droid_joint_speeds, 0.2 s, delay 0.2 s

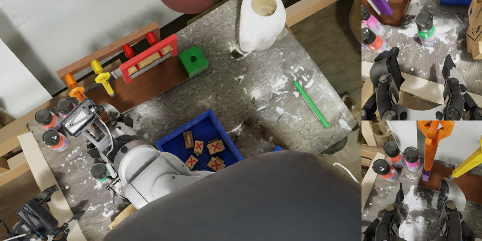R joints -70 -86 35 -97 -87 33 49, 424 94 130, 76 31 -58, 39 -92 1, 54. L joints 9 -23 51 -100 46 7 37, 299 211 83, 45 -77 -45, -89 -42 -17, 62. Camera 181 7 1022, 19 -8 -98, -38 -92 0

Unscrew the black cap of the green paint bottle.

[0.38, -0.19, 0.08, 0.12, 0.09, -0.20, 0.97, 0.56, 0.01, 0.00, 0.00, 0.00, -0.01, 0.01, 0.00, 0.48]
